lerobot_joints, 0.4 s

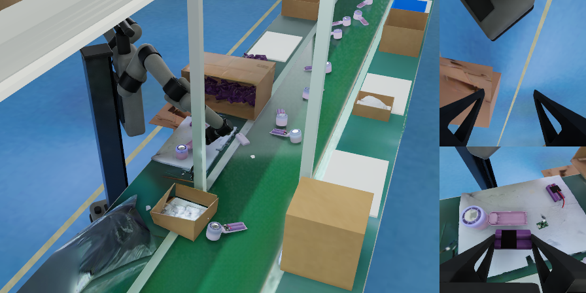R joints -55 74 -83 -80 21 -53 -69, 300 -275 74, -36 62 -70, 86 50 0, 66. L joints -40 114 -96 -116 -53 -12 -16, 111 421 7, 0 1 -100, -82 57 0, 89. Torso joints 566. Base. Camera -435 -2118 1449, 33 74 -58, 91 -40 0
{"right_j1.pos": -54.6, "right_j2.pos": 73.9, "right_j3.pos": -83.2, "right_j4.pos": -80.3, "right_j5.pos": 20.7, "right_j6.pos": -52.7, "right_j7.pos": -68.7, "right_grip.pos": 73, "left_j1.pos": -40.4, "left_j2.pos": 113.7, "left_j3.pos": -95.7, "left_j4.pos": -116.5, "left_j5.pos": -53.1, "left_j6.pos": -11.9, "left_j7.pos": -15.8, "left_grip.pos": 99, "t1.pos": 565.9, "forward.pos": 0.0, "left.pos": 0.0, "turn_left.pos": 0.0}

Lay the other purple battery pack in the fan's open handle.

{"right_j1.pos": -56.4, "right_j2.pos": 75.1, "right_j3.pos": -86.8, "right_j4.pos": -87.3, "right_j5.pos": 16.7, "right_j6.pos": -48.5, "right_j7.pos": -63.3, "right_grip.pos": 61, "left_j1.pos": -40.4, "left_j2.pos": 113.7, "left_j3.pos": -95.7, "left_j4.pos": -116.5, "left_j5.pos": -53.1, "left_j6.pos": -11.9, "left_j7.pos": -15.8, "left_grip.pos": 99, "t1.pos": 565.9, "forward.pos": 0.0, "left.pos": 0.0, "turn_left.pos": 0.0}
